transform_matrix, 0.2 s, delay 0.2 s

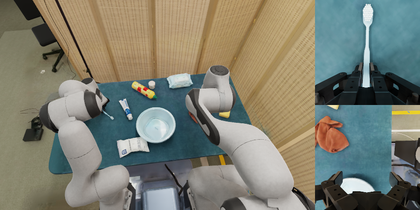R 338 -246 321, 3 -1 -100, -100 0 -3, 85. L 571 400 20, -1 -1 -100, -78 62 0, 11. Camera -134 0 1126, 55 -1 -83, -4 -100 -1
right matrix: 0.004 -1.000 0.025 0.338 -1.000 -0.004 -0.008 -0.246 0.008 -0.025 -1.000 0.321; gripper: 0.085
left matrix: -0.620 -0.784 -0.013 0.571 -0.784 0.621 -0.012 0.400 0.017 0.003 -1.000 0.020; gripper: 0.011

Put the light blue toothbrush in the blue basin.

left matrix: -0.581 -0.814 -0.003 0.553 -0.814 0.581 0.018 0.366 -0.013 0.013 -1.000 0.084; gripper: 0.000
